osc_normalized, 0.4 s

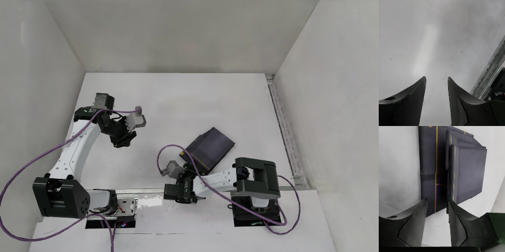R 152 -59 47, 81 -3 -58, 50 -48 72, 31. L 243 233 174, 17 -46 -87, -93 -37 1, 32. Camera -133 8 955, 49 -4 -87, -3 -100 3

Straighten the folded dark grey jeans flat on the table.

[-0.046, -0.001, 0.050, 0.000, 0.000, 0.000, 0.27, 0.000, 0.000, 0.000, 0.000, 0.000, 0.000, 0.27]
